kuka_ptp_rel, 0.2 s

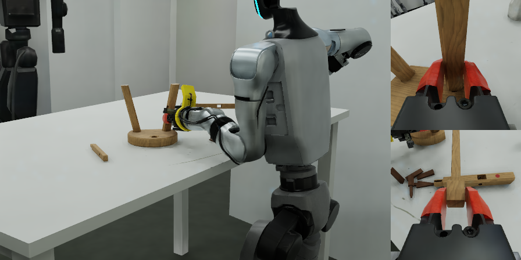R joints 50 -81 -8 -32 63 -14 18, 198 -180 84, 68 58 -44, 61 -79 -9, 18. L joints -9 0 -21 -18 18 30 -8, 337 6 57, 91 -38 -19, -41 -88 -21, 19. Camera -548 1095 352, 57 -79 -23, -81 -59 1

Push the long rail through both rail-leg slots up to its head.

R: PTP_REL {A1 -12.96, A2 -1.36, A3 8.90, A4 -0.94, A5 -0.03, A6 4.28, A7 -1.30}
R: GRIP(0.0)
L: PTP_REL {A1 0.10, A2 0.08, A3 0.05, A4 -0.13, A5 -0.05, A6 -0.02, A7 -0.08}
L: GRIP(0.0)
